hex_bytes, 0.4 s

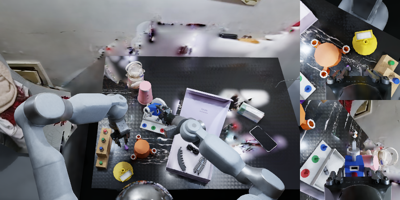R 53 1209 617, -47 59 66, -19 -79 58, 48. L -118 1242 438, 6 97 -22, -88 -5 -47, 27. Camera 1344, 1 87 49, 100 -1 0

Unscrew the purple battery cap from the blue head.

8D77728388649BFB1CF34800800800800800800BA5
